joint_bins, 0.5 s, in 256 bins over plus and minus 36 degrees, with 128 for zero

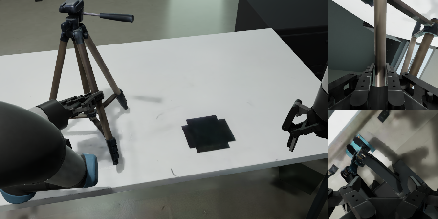R joints -204 -117 115 -89 -89 19, 331 -246 314, 2 1 -100, -67 -74 -2, 85. L joints -184 -48 103 -224 -135 163, 691 158 229, 64 -76 -13, 66 63 -41, 19. Camera -65 107 804, 75 -13 -64, -17 -99 0

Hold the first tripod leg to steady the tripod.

128 128 128 128 128 128 255 130 136 124 120 122 137 0
